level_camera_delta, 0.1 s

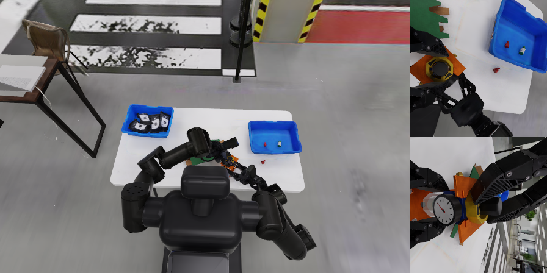R 128 1251 522, -70 31 64, 67 0 74, 44. L 134 1161 520, 50 86 13, 23 1 -97, 48. Camera 1323, -1 86 50, 100 1 0

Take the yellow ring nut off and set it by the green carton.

R501499501500500500456 L499499500500500500462
